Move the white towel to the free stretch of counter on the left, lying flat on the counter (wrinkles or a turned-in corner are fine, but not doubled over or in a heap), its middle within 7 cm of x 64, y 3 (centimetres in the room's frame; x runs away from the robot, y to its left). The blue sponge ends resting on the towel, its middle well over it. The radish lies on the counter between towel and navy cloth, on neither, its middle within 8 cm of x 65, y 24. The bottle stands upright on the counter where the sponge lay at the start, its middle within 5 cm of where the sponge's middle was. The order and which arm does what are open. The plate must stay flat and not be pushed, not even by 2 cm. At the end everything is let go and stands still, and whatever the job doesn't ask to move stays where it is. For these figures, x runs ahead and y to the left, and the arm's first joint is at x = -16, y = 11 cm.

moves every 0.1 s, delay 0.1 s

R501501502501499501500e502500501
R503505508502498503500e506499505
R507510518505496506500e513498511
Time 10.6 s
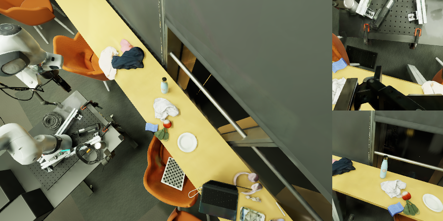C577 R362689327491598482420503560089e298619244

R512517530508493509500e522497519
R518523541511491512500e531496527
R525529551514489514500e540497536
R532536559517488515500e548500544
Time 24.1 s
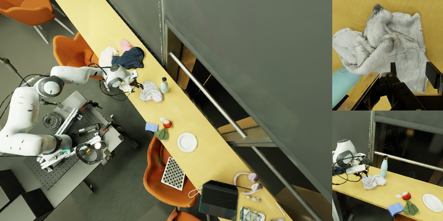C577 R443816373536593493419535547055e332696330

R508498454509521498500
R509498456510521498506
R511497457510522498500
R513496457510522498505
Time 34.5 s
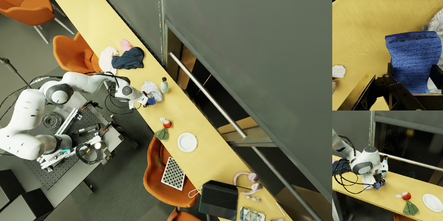C577 R461816349530595508478499598058e349691322

R491488544498491502490
R492494544497492502490
R493500543497492501490
R494510541497494501490
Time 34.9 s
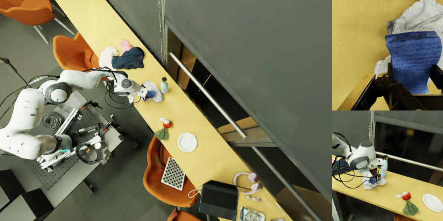C577 R458814364528595511469498595058e347694323

R495518538497496501490
R497515526496498500490
R499518520496499500490
R500519515496500500490
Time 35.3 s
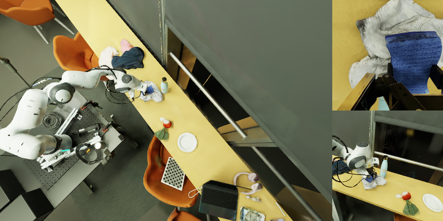C577 R456820374528595512466498594058e347701323

R501518514497500500490
R502513511
R503511506
R503509503
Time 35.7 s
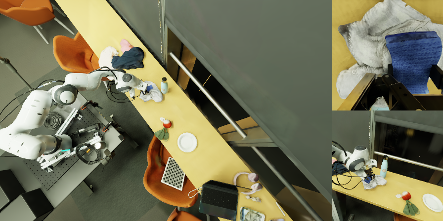C577 R455826377528595512467498594058e347708323

R503507501
R503505500
R502504500e507504495
R502504501e508503495
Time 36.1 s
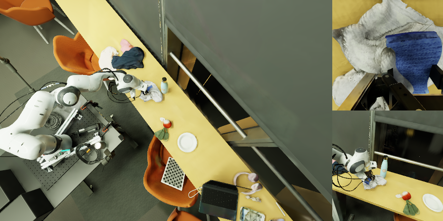C577 R456830377528595511467499594058e349711321

R502503502
R502502502
R501502501
R500502501498500500523
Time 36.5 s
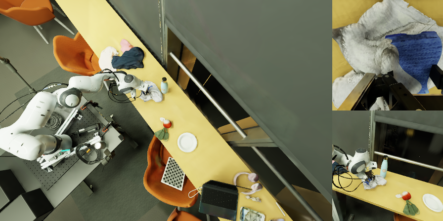C577 R457831377528595511467499594058e350712320

R499502500498500500523
R498502500498500500523
R498501500498500500515
R500498501498500500505
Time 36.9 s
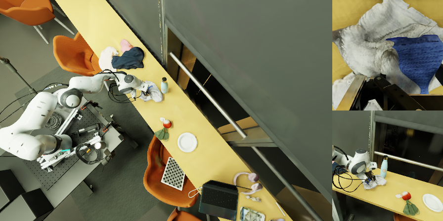C577 R456832377528596510467499594081e351713320

R500496501
R500496501
R500497499
R500498498
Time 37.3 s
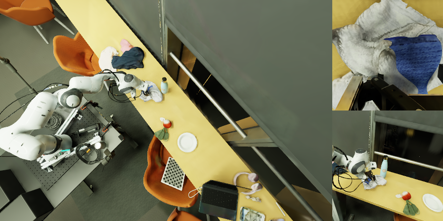C577 R456832378528595510467500594081e351714320

R500499498
R499499498
hold
hold
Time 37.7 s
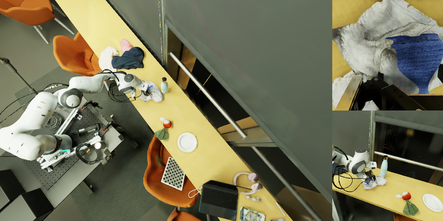C577 R457832377528596509467501594081e351713320

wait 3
R498492500
R497485500
R495471498
R492459496
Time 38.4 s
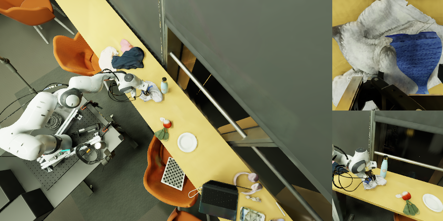C577 R457829378528595509467501594081e350711321

R492453488
R492451481
R498461468500498501500
R502472458500498500500
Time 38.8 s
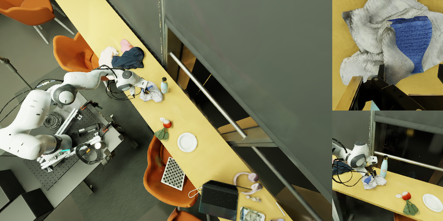C577 R458816376530595509467501595081e348701322

R508485451
R512494450501498498500
R515498452501498497500
R516500455502498497500
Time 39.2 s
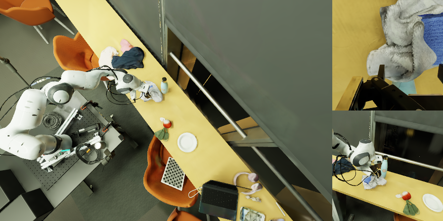C577 R463812362530595507467503594081e350694321

R516499458502498497500
R517498459503498497500
R518497460503498497500
R518496460503498497500
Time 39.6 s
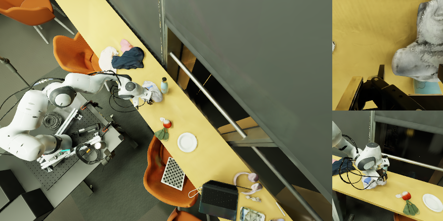C577 R470813348532594507467504594081e355692318

R519496460502498496504
R519496460502498496500
R518496460502498496500
R518497459502498496500
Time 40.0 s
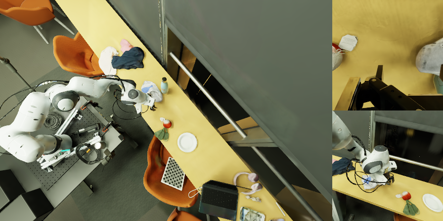C577 R477813336534594507466505594085e360691313

R518497459502498496500
R519497459502498496500
R519496459502498496500
R520496459502498495500
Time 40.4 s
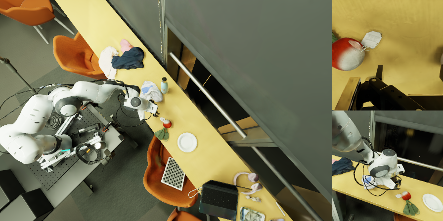C577 R483813323536593508466505594085e366690307

R521496460502498495500
R522497461502498495500
R521497464502499495500
R520497469502499495500
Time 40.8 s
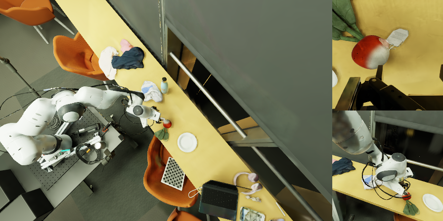C577 R489813309538592509465506594085e371690301

R517497474501499495500
R512497485501499496500
R510498488501499496505
R509499491501499496505
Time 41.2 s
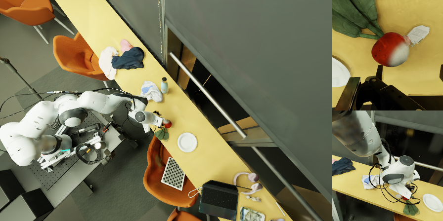C577 R493812302539592509465506594086e375690297

R508500490501499496500
R508500489501499496500
R508500489500499496500
R508500489500499496500
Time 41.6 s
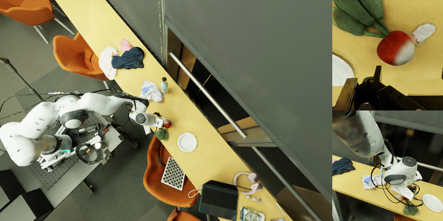C577 R495812299540591510465505593089e376690295

R508501490500499496500
R508501491500499496500
R506502493500499496500
R505502495500499496500
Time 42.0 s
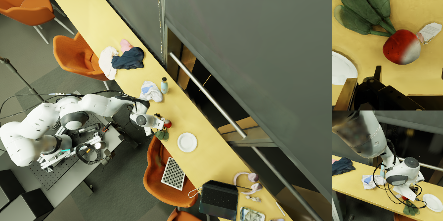C577 R496812297540591510464506593089e376690294

R504502497500500497500
R504502498500500497500
R503502498500500497500
R503502498500500497500
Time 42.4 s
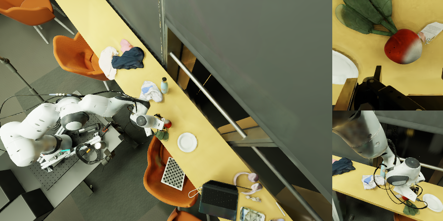C577 R496812297541591510464506593089e377690293

R503503498
R502503498
R502502498
hold
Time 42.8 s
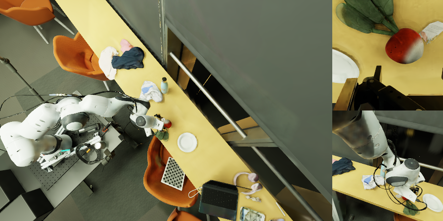C577 R497812296542590510465507593089e377691293

hold
hold
hold
hold
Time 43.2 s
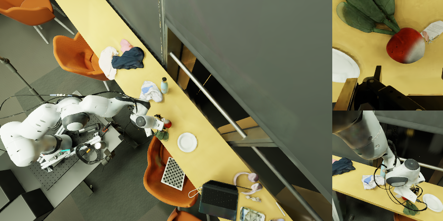C577 R497812296543590510464507593089e377691293

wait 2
R500506501
R502512501
R505523502
R508532502
R510537502
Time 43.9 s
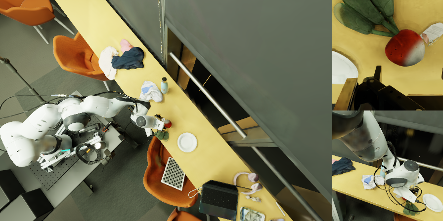C577 R497817297543590510463507593089e378695292

R511536502
R511531503
R512525504
R511519504
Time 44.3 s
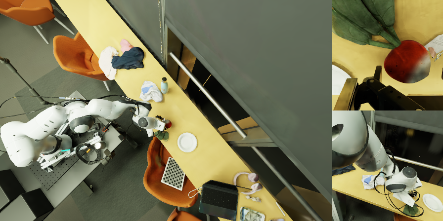C577 R499827297543590510464507593089e379705291

R510514503
R508510502
R507509501
R506509501
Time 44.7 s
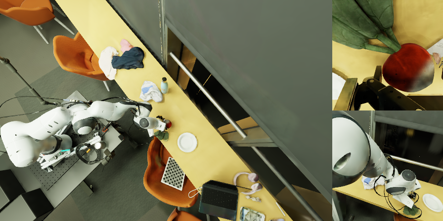C577 R501830298544589511464506593089e379711289

R505509500
R504508500
R503508500
R503506500
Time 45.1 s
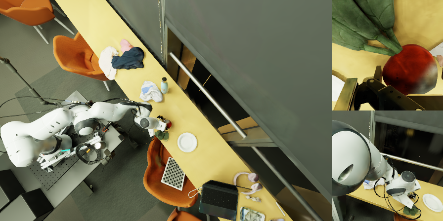C577 R502832298544589511464507593089e379714288

R502505501
R501503500499500502460e502503494
R501502500499500502460e502501495
R500501500500500502460
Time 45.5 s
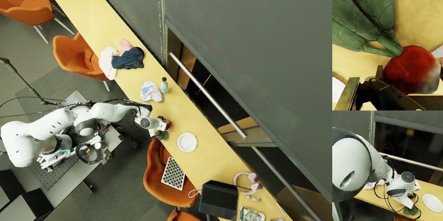C577 R502833298544589510464507593075e379715288

R500500500500501502460
R498502501500501502460
R498502502500500502460
R498502502500500502460
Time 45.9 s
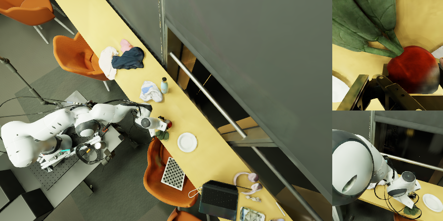C577 R503833297544589510465507593070e379715287

R498502502
R498502501
R498501501
R498501501
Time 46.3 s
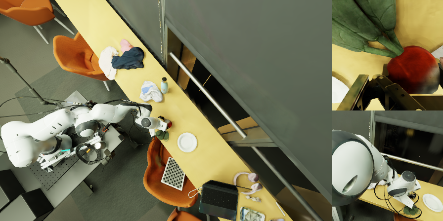C577 R503833298543590510465507593070e379715287

R498501501
R498501500
R498501500
R498501500
R498501500
R498501500
R498501500
R498501500
R498490501
R497479502
R495458505
R493437508
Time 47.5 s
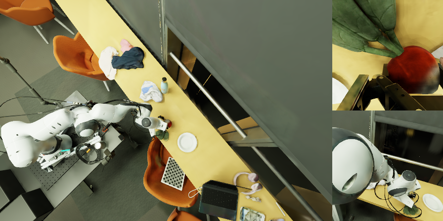C577 R502832299542590510464506593070e379711288

R484431521500498499490
R474432532500496499490
R465451537499495499490
R461469538499495499490
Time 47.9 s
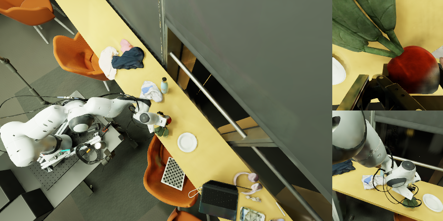C577 R499816308542590512462505592070e377699294

R462481534499495499490
R466487530498495498490
R471487528498495497490
R474485529499496496490
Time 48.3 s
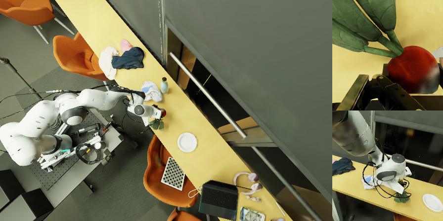C577 R488815321538591514457504590070e372691301

R476484531499496495490
R476483532499495495490
R476483532499495495490
R476483532499495495490
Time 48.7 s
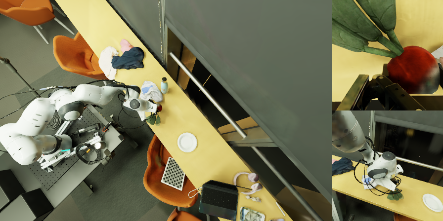C577 R479815333538591516452504588070e367689306

R477483532500496495490
R478483532500496495490
R478483533500496495490
R478483533500497495490
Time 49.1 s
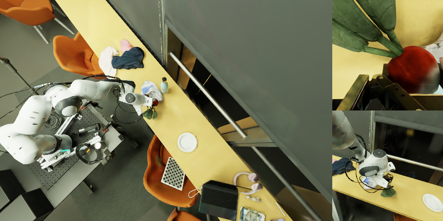C577 R471815345537591518447504585070e363687310

R478483533500497496490
R478484533500498496490
R479484533500498495490
R481484532499498495490
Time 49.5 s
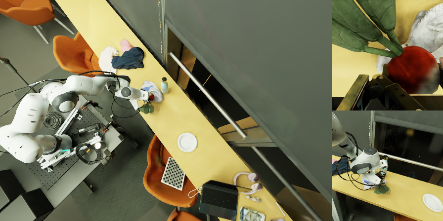C577 R462814358535591521443503582070e357686315

R481484531499497495490
R482484532499497495490
R482485532499497495490
R483486532499497495490
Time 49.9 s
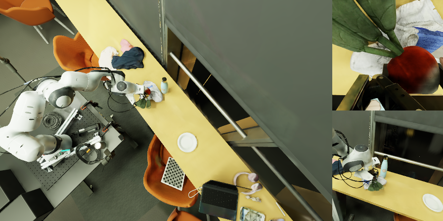C577 R453813370535591522440503580070e351686319

R483487533499497495490
R484488533499496495490
R484490534499496496490
R484491535499496496490e475508514
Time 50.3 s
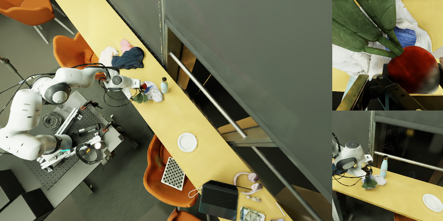C577 R444812381534591524436504577070e345686323

R485491537500496496490e476511513
R486492540500496495490
R486493542501496495490
R487494543501497495490
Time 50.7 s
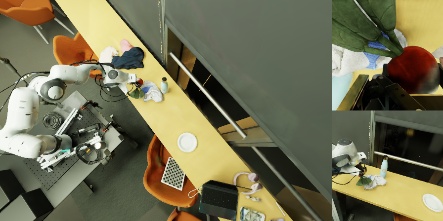C577 R436812392533591524433504574070e338688327

R487498543501497495490
R488500544501497495490
R488503543501497495490
R489508543501497495490
